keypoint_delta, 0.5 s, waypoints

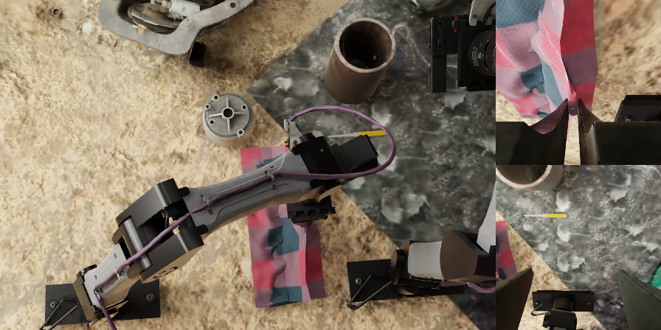R 316 779 346, -2 88 47, 100 -1 7, 87. L 104 1022 172, 1 100 0, 100 -1 8, 9. Camera 1095, 0 97 26, 100 0 0

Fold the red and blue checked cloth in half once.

R500500500 L509528500520501501468499495
